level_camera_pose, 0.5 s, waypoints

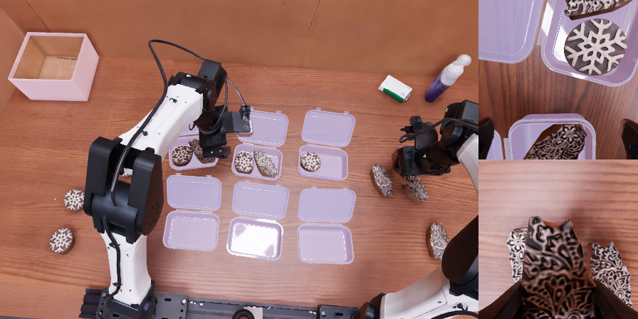R 436 705 299, 1 98 22, 100 -2 2, 43. L -38 707 372, 25 97 5, 8 3 -100, 85. Camera 803, 1 91 41, 100 -1 0
R609676325501598522600498502043 L490677343525597505508503400085

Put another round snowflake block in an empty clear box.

R572673333494596526592495538000 L438674338510599509509508401086
